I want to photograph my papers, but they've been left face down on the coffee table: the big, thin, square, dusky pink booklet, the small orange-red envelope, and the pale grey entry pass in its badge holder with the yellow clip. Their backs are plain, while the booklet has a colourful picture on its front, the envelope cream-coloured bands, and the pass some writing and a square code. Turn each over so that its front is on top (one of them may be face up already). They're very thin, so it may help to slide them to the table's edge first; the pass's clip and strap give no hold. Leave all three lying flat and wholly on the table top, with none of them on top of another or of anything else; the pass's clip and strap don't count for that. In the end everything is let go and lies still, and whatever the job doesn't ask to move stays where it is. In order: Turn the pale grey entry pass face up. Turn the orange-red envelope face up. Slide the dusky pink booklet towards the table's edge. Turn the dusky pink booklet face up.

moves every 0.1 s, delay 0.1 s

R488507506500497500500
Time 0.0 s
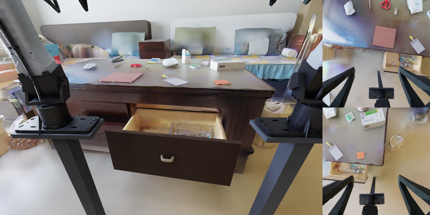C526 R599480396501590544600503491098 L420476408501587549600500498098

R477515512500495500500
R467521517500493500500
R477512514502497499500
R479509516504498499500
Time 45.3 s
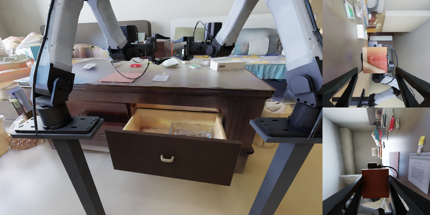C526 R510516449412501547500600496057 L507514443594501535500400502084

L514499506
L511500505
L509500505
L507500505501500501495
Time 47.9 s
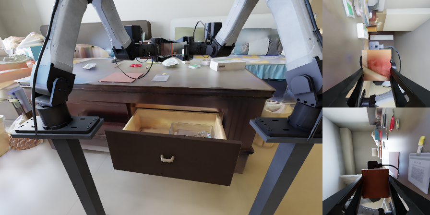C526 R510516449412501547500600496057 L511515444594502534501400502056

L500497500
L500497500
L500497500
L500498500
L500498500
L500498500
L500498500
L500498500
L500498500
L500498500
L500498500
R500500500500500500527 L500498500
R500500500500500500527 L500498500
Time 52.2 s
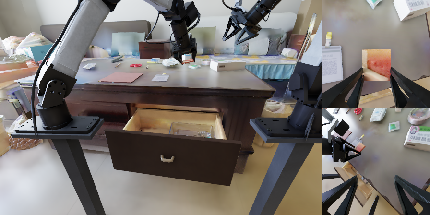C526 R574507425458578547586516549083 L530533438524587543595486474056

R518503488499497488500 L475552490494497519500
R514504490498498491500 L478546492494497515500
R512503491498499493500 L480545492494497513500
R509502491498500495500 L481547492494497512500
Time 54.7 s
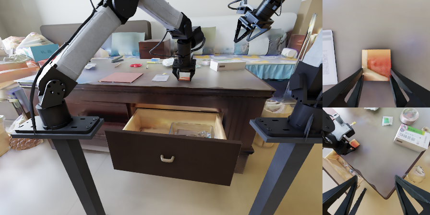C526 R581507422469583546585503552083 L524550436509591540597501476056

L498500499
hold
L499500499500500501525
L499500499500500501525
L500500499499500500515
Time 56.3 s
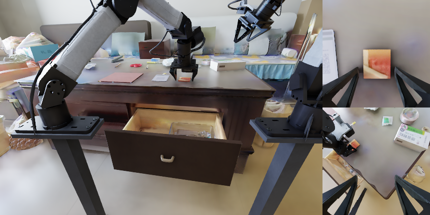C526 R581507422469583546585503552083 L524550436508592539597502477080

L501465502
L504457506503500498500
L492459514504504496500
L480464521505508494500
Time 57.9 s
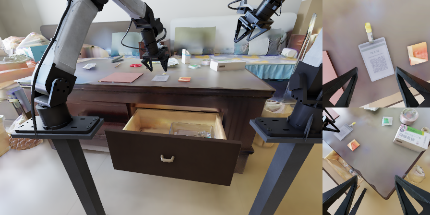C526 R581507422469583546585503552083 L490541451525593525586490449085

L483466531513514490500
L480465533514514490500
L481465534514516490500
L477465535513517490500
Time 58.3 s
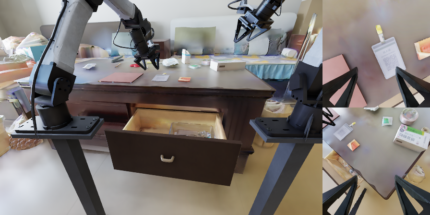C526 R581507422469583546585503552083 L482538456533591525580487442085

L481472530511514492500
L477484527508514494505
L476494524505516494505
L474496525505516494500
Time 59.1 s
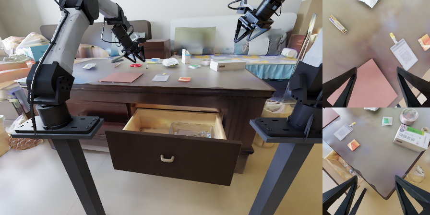C526 R581507422469583546585503552083 L465533471546586523566484427089

L500508516505507497500
L499505515505505497500
L498501516506504497500
L497499516506503497500
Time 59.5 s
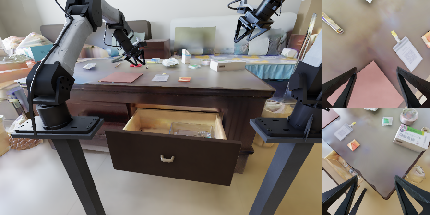C526 R581507422469583546585503552083 L466537472547586520564483425089

L496499516506503497500
L496500516506503497500
L496500515506503497500
L497499513505502497500
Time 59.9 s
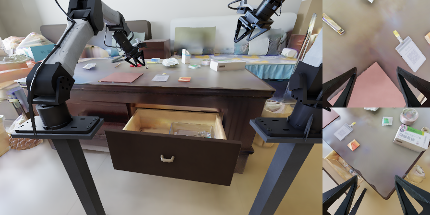C526 R581507422469583546585503552083 L465539474548585520562483424089

L498496511505502497500
L499494511506502497500
L499494510506502497500
L499494511506502497500
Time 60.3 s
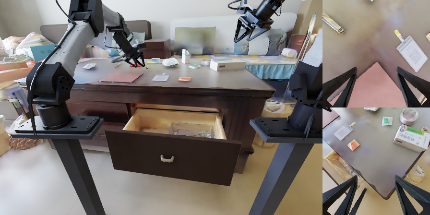C526 R581507422469583546585503552083 L465539474549585520562483423089

L498495510505501498500
L499496509504501498500
L500498506503500499500
L502500504
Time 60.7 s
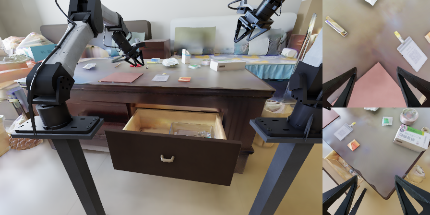C526 R581507422469583546585503552083 L464538476550584521561483422089

L501500503
hold
hold
hold
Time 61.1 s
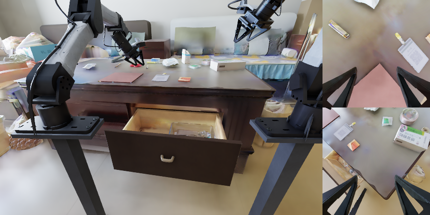C526 R581507422469583546585503552083 L464538477550583523561485422089

L501502499
L501502498
L501502498
L500502498
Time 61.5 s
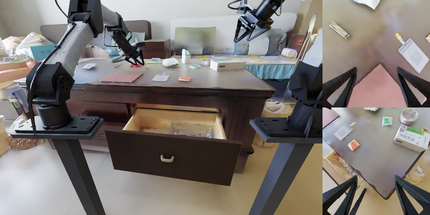C526 R581507422469583546585503552083 L464538477551583523561485422089

hold
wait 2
L489494491500500503500
L477488483500500507500
L468478477501501509500
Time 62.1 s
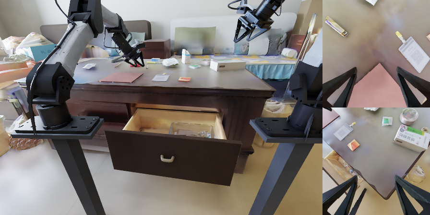C526 R581507422469583546585503552083 L463543473550585518561480423089

L460457482506501511500
L456446483508501512500
L458450481507502513500
L469466480504502511500
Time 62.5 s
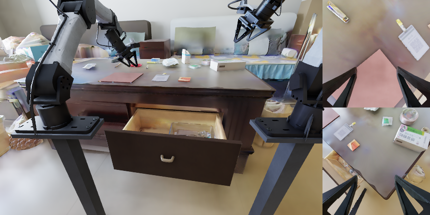C526 R581507422469583546585503552083 L453534469543588522562489423089

L474476479501502511500
L476481479500502510500
L476479481500502510500
L476475483501501509500
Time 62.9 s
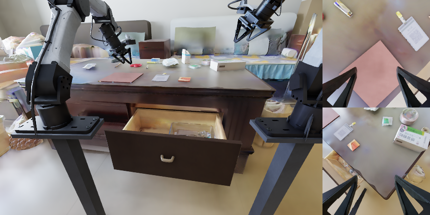C526 R581507422469583546585503552083 L447533465537591520562492422089

L479473485502501508500
L482475485502501507500
L484477486501501506500
L484478486501501506500
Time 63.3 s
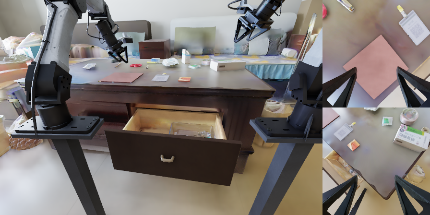C526 R581507422469583546585503552083 L444530463534592521562495421089

L484479487501501506500
L484478486501501506500
L487478488502501505500
L489480489502501505500
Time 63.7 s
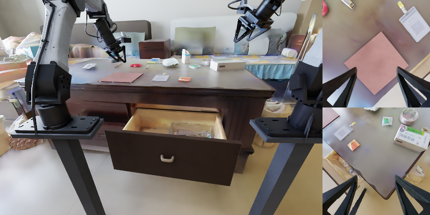C526 R581507422469583546585503552083 L442529461532592520561496421089

L491481490501501504500
L491482492501500504500
L491481492502500504500
L492481493502500504500
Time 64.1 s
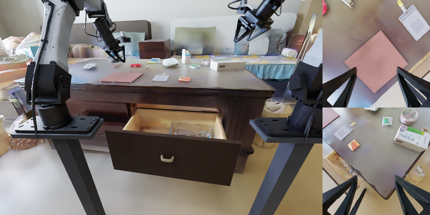C526 R581507422469583546585503552083 L441529460532593520561496421089

L493483494502500503500
L495489495
L497497497
L499502499
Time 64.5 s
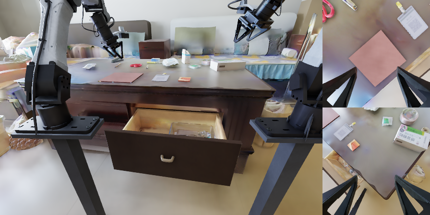C526 R581507422469583546585503552083 L439523459529593522561500421089

L500504500
L501503500
L501503501
L501503501
L501503501
L501503501
L501503501
L501503501
L501502501
L514506507499500496500
L528509513499500493500
L540511519499500490500
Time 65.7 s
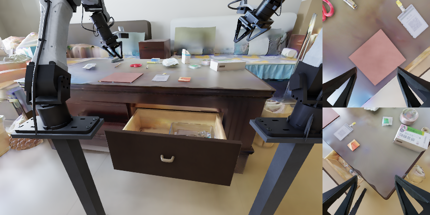C526 R581507422469583546585503552083 L441525460530593521561498421089

L540510518499500490500
L543510519500499488500
L544508521500498486500
L545508527501497486500
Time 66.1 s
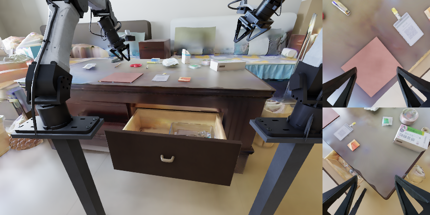C526 R581507422469583546585503552083 L450528462536591519561492421089

L541507525502498487500
L533512522501498489500
L524513520502499491500
L519514523502499492500
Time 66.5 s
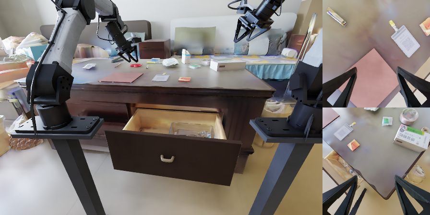C526 R581507422469583546585503552083 L458532467542589519561487422089

L517514521502499493500
L516511518502499494500
L516508515502500495500
L516506515503500495500
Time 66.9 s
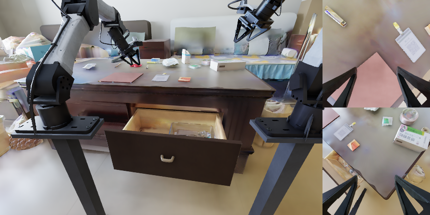C526 R581507422469583546585503552083 L459536470544588519562486423089

L517506514503500495500
L516508512502500495500
L516510513502500495500
L514508512502500495500
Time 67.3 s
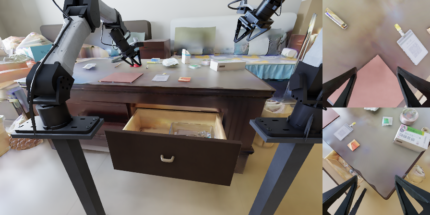C526 R581507422469583546585503552083 L460538472544587520562486423089

L513505511502500495500
L513501510502501495500
L513500509502501495500
L512501508502501495500
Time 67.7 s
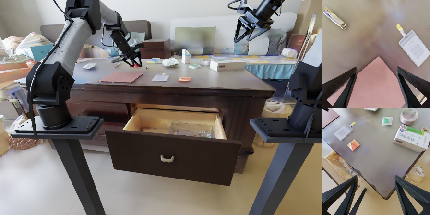C526 R581507422469583546585503552083 L461538473545587521562487423089

L511503505501501496500
L510503505501500497500
L508501504
L505499504
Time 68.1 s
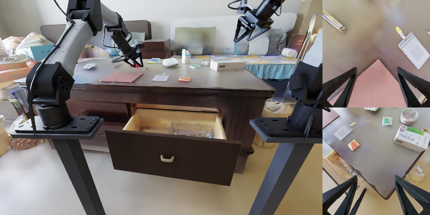C526 R581507422469583546585503552083 L463540474547586520561484422089

L501497503
L499498502
L498500501
L498501500
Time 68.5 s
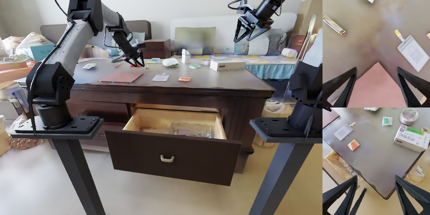C526 R581507422469583546585503552083 L464539475548585521561485422089

L498501500
L498501500
L498501500
L498501500
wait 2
L488494491500500503500
L477488483500501506500
L467482475500501508500
L459467475503501511500
L456454476506501512500
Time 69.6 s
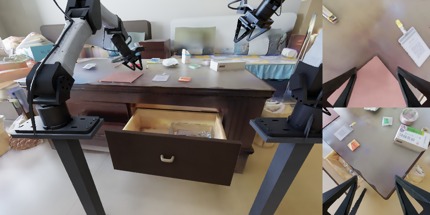C526 R581507422469583546585503552083 L459542469545588517562483423089

L459453476507502512500
L469465476504503510500
L473476475501503509500
L475483475499502509500
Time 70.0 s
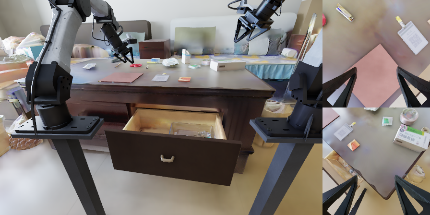C526 R581507422469583546585503552083 L450531467539589523562493422089

L476484474498502509500
L477480476500502508500
L480478479501502507500
L482479480501502507500
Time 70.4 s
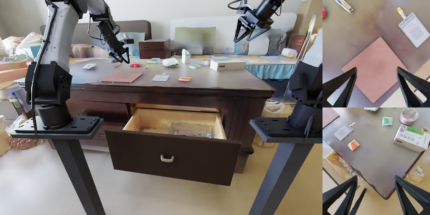C526 R581507422469583546585503552083 L445531463535591522562495422089

L484481481500502506500
L485483480499501506500
L485483480499501506500
L485483480500501506500
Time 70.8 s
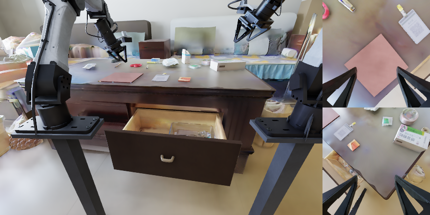C526 R581507422469583546585503552083 L443529462533592522562496422089

L487483482500501505500
L489484483500501505500
L491485485500501504500
L491486485500501504500
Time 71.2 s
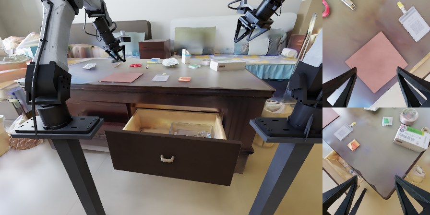C526 R581507422469583546585503552083 L442528461532592522562497421089

L492486485500501504500
L492486485500501504500
L493486489500501503500
L495489493
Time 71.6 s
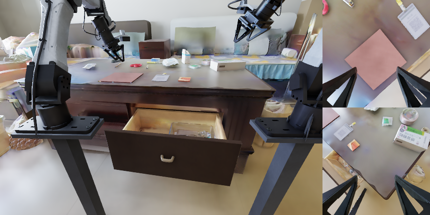C526 R581507422469583546585503552083 L440526458530593522561499421089

L497496496
L499501498
hold
hold
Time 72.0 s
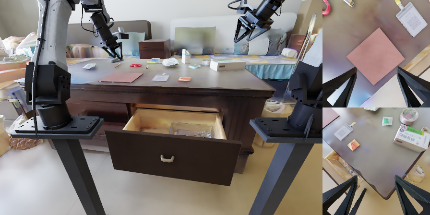C526 R581507422469583546585503552083 L439524457529593521561499421089

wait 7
L514504508500500496500
L527506515500499493500
L532507518500499492500
L542511523500499489500
L548516524498499487500
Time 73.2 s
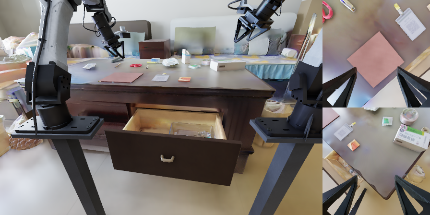C526 R581507422469583546585503552083 L446525460533592521561497421089

L543516523498499487500
L543517526499498487500
L540517526500498487500
L539516527500498488500
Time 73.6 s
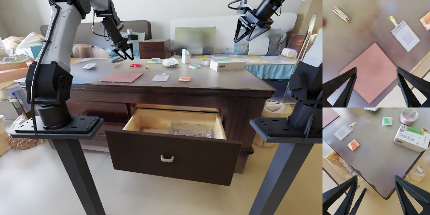C526 R581507422469583546585503552083 L455528465540590520561491422089

L531514521500499490500
L524516519500499492500
L517518517500499493500
L515519518501499494500
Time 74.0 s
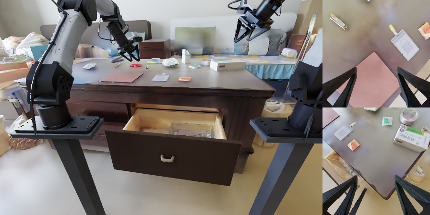C526 R581507422469583546585503552083 L460531469544588520561487422089

L515520517501500495500
L514518516501500495500
L514516516501500495500
L514515514501500495500
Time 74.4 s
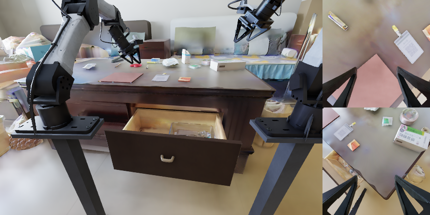C526 R581507422469583546585503552083 L460535471545587520562486423089

L514516513501500495500
L514516512501501495500
L514514512501501496500
L513512511501501496500
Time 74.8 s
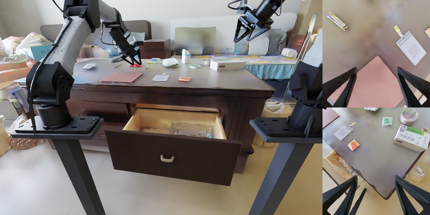C526 R581507422469583546585503552083 L461536473545587520562486423089

L513510509501501496500
L513510506500501496500
L513510506500501496500
L513510506500501496500
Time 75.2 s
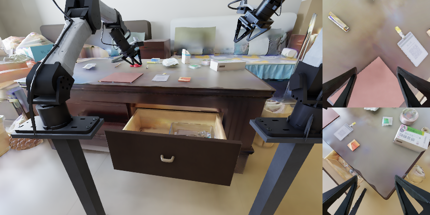C526 R581507422469583546585503552083 L461537473546587521562486422089

L511509505500500497500
L507506504
L503501503
L500498503
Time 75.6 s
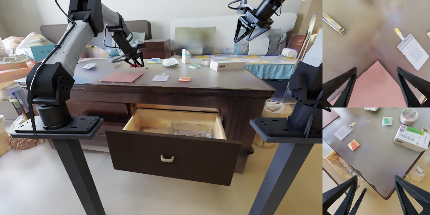C526 R581507422469583546585503552083 L464539474548585520561484422089

hold
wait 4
L487494492500500503500
L476488484500500506500
L467482475500501508500
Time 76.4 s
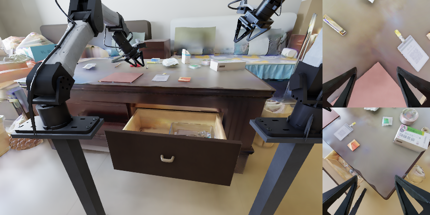C526 R581507422469583546585503552083 L463542472547586517561482423089

L459468474503501511500
L455456476507502512500
L457456476507502513500
L467468479505503511500
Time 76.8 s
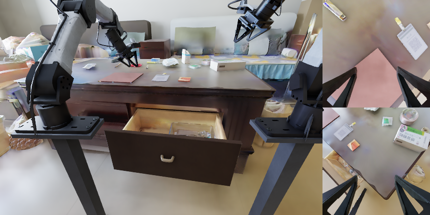C526 R581507422469583546585503552083 L452533467541588522562490423089

L471478478502503510500
L474485476499502510500
L474486474498502510500
L476482476499501509500
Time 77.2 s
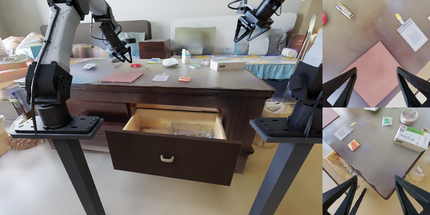C526 R581507422469583546585503552083 L448531465537590522562493422089

L478480478500501508500
L481481479500501507500
L482483480499502507500
L482485480499502507500
